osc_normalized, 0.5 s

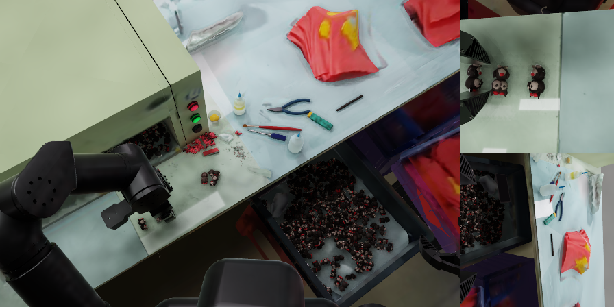R 261 -436 201, 76 31 -58, 39 -92 2, 94. L 343 214 16, 2 -7 -100, 85 53 -2, 32. Camera 51 16 1142, 38 2 -92, 1 -100 -2

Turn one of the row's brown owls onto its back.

[0.000, 0.000, 0.000, 0.000, 0.000, 0.000, -1.00, 0.007, 0.000, 0.004, -0.004, 0.000, 0.000, 0.07]
